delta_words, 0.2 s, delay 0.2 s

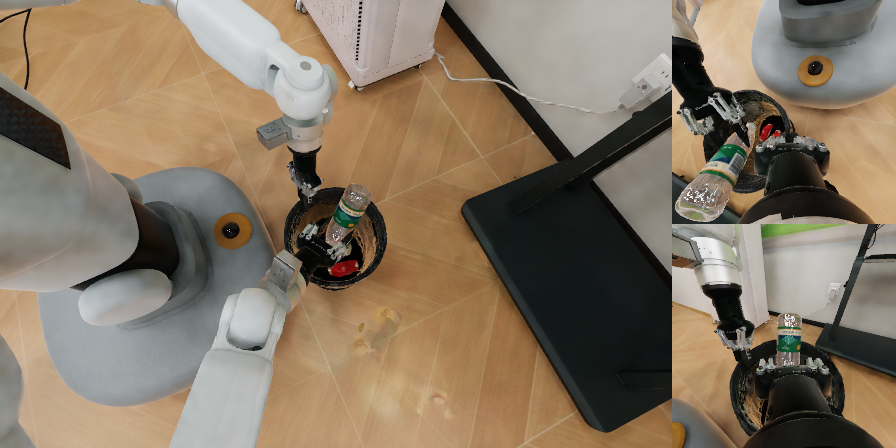R 12 690 244, 51 49 71, 82 -1 -57, 54. L -74 736 310, -6 94 -34, -60 24 76, 12. Camera 1049, 0 94 34, 100 0 0

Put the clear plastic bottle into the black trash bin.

R left 2 down 13 away 2 tipaway 0 close 41 L right 0 close 12
